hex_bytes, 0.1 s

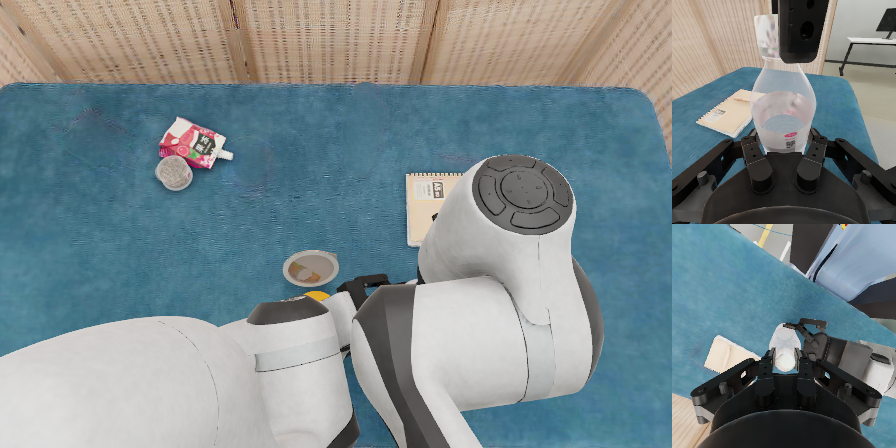R 127 634 148, -1 100 1, -88 0 -48, 30. L 122 754 152, 83 47 29, 33 0 -94, 65. Camera 858, 0 93 37, 100 0 0

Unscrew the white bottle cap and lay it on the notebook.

7FB8017FB8007FF61DFFF80E7F58017F58117E9B43
